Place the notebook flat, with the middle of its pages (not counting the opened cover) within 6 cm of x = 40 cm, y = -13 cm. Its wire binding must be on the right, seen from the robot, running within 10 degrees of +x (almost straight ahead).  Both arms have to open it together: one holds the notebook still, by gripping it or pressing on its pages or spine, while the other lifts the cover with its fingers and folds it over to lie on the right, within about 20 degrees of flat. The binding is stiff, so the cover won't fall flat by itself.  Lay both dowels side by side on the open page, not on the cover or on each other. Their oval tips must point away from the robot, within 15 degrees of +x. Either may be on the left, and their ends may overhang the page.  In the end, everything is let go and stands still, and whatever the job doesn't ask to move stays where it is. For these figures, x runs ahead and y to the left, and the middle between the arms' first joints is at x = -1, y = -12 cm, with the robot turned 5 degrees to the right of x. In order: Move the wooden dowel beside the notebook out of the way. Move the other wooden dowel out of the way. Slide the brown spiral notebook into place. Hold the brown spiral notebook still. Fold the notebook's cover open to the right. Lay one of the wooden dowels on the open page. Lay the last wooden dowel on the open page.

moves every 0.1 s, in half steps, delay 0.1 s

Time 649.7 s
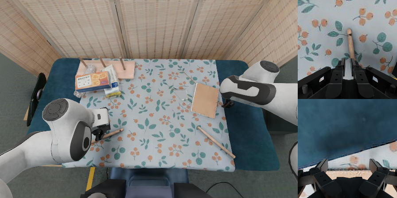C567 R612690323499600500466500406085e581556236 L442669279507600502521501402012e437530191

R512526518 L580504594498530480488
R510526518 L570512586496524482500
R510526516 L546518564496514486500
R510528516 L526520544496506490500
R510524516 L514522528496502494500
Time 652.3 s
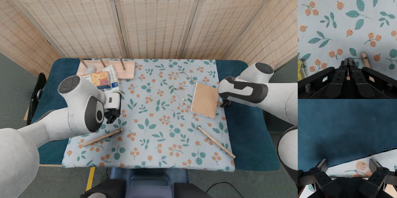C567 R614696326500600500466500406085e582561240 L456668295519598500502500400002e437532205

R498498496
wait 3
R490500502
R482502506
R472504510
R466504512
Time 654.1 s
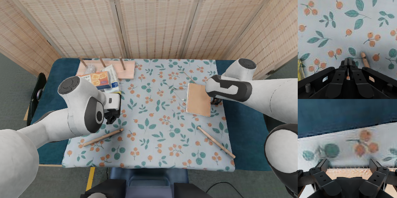C567 R596696332500600499482499402085e576561242 L456668295519598500502500400002e437532205

R448522540502472500500
R444516538502472500500
R440518534500470500500
R438520532500470500500
R436520526502470500500
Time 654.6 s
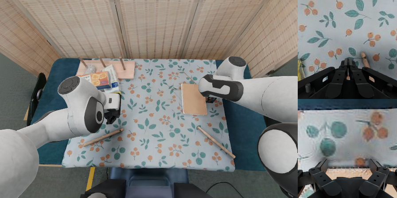C567 R588696335500600499495499400085e574562243 L456668295519598500502500400002e437532205

R436522522502470502500
R436524516502470502500
R436528510502470502500
R434530504502472502500
R432524498502472502500
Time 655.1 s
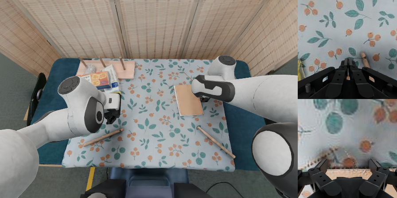C567 R578696336501600499511499401085e571562244 L456668295519598500502500400002e437532205

R428526492502472502500
R424524486502472502500
R422522480502472502500
R420524474502472502500
R424526468502474502500
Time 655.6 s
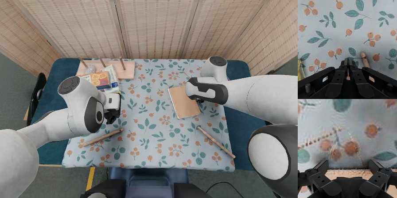C567 R570697335501600499523498403085e569561244 L456668295519598500502500400002e437532205

R426528464502476502500
R432528460502476504500
R434522458502478504500
R438520456504480502500
R442512456504482502500
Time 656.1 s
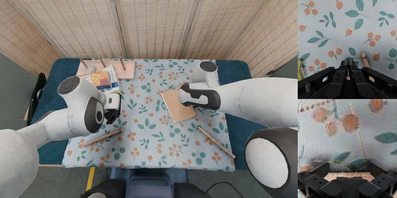C567 R560699330501600498533498406085e566560243 L456668295519598500502500400002e437532205

R444504454504484502500
R446498454504486502500
R436498446504486502500e484472478
R428500436504486502500
R432504434502490502500
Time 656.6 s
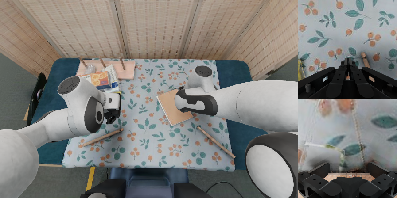C567 R552699323501600498539498408085e564557241 L456668295519598500502500400002e437532205

R442508442504494502500
R448514448504498502500
R448518448504502502500
R448510448502504502500
R446502446502506500500
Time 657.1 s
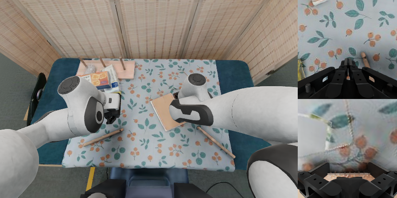C567 R546699315500600499540499408085e561553237 L456668295519598500502500400002e437532205

R438502442502510500500e474480478
R428502432502512502500
R432500434504510502500
R440502446504510502500
R446500452504512502500
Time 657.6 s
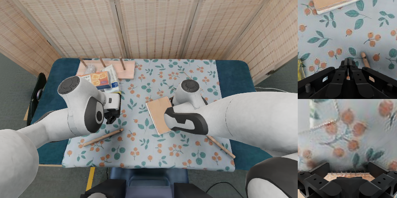C567 R537699306501600498533498406085e557550234 L456668295519598500502500400002e437532205

R446498456504514502500
R444496456504514502500
R442494456504514502500
R440500458504514502500
R440500460502516502500
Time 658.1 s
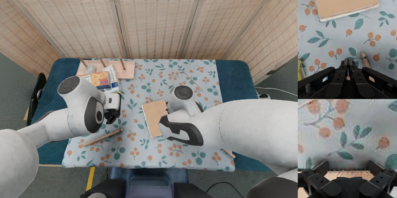C567 R530697298502600499524498403085e553547230 L456668295519598500502500400002e437532205

R438508460502516504500e470496490
R428508456502520504500
R438514464502512504500
R432510462504516504500e470500494
R424510458504516504500
